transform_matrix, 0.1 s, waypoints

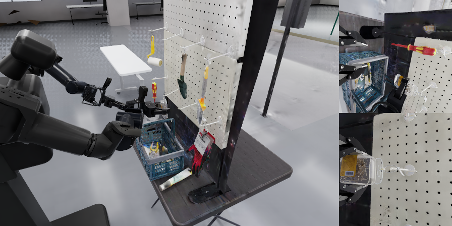R 601 104 300, 98 9 -18, 9 -100 0, 63. L 416 275 255, 83 -31 -46, -20 -94 27, 39. Camera 204 -820 889, 35 77 -53, 91 -42 0
right matrix: 0.175 0.089 0.981 0.601 0.014 -0.996 0.088 0.104 0.985 -0.002 -0.175 0.300; gripper: 0.063
left matrix: 0.517 -0.205 0.831 0.416 0.133 -0.940 -0.314 0.275 0.846 0.273 -0.458 0.255; gripper: 0.039

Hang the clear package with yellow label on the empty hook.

right matrix: 0.176 0.090 0.980 0.610 0.014 -0.996 0.089 0.104 0.984 -0.002 -0.176 0.298; gripper: 0.022
left matrix: 0.513 -0.205 0.833 0.417 0.137 -0.939 -0.316 0.274 0.847 0.276 -0.454 0.256; gripper: 0.040
